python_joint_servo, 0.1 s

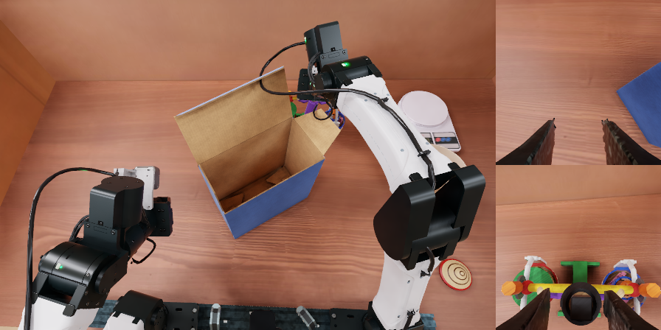R joints 18 120 113 -45 13 18, 534 -127 220, 64 -5 -77, -9 -100 0, 40. L joints -13 44 45 -51 -9 -11, 226 225 208, 64 1 -77, 2 -100 0, 35. Camera 49 6 752, 44 5 -90, 3 -100 -4
right.servo_j([0.314, 2.095, 1.969, -0.791, 0.235, 0.311])
right.gripper.move(0.040)
left.servo_j([-0.235, 0.775, 0.782, -0.899, -0.151, -0.185])
left.gripper.move(0.035)

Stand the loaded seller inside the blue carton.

right.servo_j([0.309, 2.100, 1.982, -0.806, 0.232, 0.308])
right.gripper.move(0.000)
left.gripper.move(0.036)
